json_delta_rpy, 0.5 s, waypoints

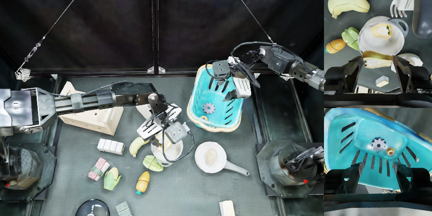R 258 -244 139, -3 36 -93, -99 -10 0, 61. L 87 -27 118, -30 -21 -93, 63 -78 -3, 56. Camera -160 -5 850, 44 -2 -90, -1 -100 1

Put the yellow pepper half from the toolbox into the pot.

{"left": {"position": {"x": -9.1, "y": -18.7, "z": -56.7}, "rotation": {"roll": -2.7, "pitch": 0.8, "yaw": 6.4}, "grip": 0.24}}
